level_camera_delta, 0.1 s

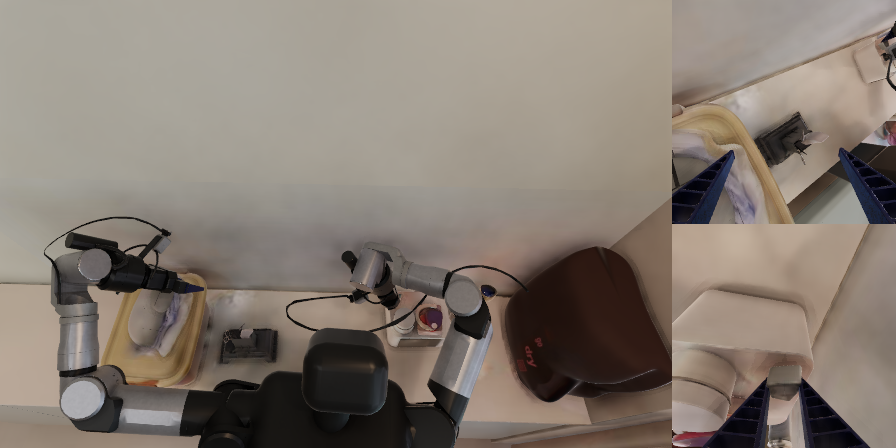R 188 1160 473, 30 95 4, -20 3 98, 28. L -403 957 431, 53 80 27, 81 -40 -43, 103. Camera 1283, 0 84 55, 100 0 0

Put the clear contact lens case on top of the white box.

R504501500500500500472 L500500500500500500500
